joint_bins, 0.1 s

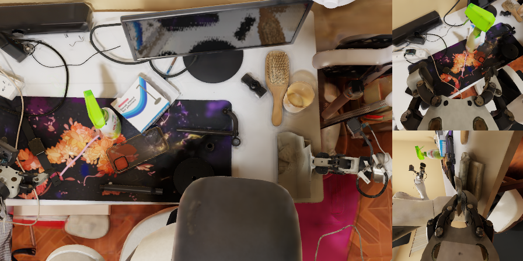R joints -75 -43 68 -58 31 -33 84, 309 -274 54, 8 94 -33, 2 -34 -94, 8. L joints 135 -67 -144 -122 33 -50 -40, 255 438 235, 74 -34 -58, -41 -91 1, 120. Camera 133 38 1473, 17 1 -99, 7 -100 0

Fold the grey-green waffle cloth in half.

134 131 114 134 139 123 126 0 128 128 128 128 128 128 128 255
